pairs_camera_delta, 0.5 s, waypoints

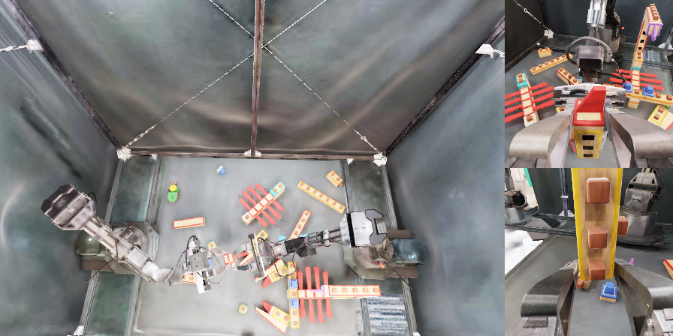R -74 329 1042, -97 23 -11, -25 -87 41, 30. L -80 290 948, 87 -5 49, 27 88 -40, 30. Camera 1235, 2 -43 -90

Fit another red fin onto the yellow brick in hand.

R: position x=-3 y=-14 z=-25 rotation rx=-1.1 ry=-3.1 rz=+1.9 grip=-30 | L: position x=-5 y=+11 z=+29 rotation rx=-0.6 ry=-3.0 rz=+0.5 grip=-30
